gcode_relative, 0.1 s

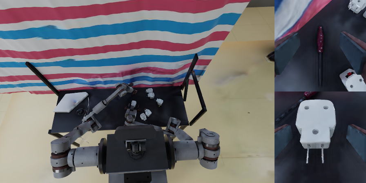R 471 -1 21, 78 -19 -59, -24 -97 0, 77. L 590 -4 101, 36 -35 -86, -70 -71 0, 59. Camera -92 0 1314, 48 -3 -88, -6 -100 0

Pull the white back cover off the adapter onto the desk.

T1 G91 G1 X0.0 Y0.0 Z0.0 A0.0 B0.0 C0.0 S36.2
T2 G91 G1 X0.0 Y0.0 Z0.0 A0.0 B0.0 C0.0 S60.1
